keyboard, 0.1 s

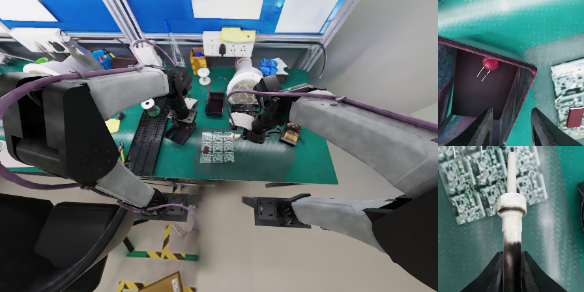R 98 454 214, -31 95 8, 25 0 97, 14. L -151 485 285, 1 100 0, 96 -1 -28, 32. Camera 563, -2 94 35, 100 2 0

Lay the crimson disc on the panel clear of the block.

R> x14 L> a2 w3 e3 x1
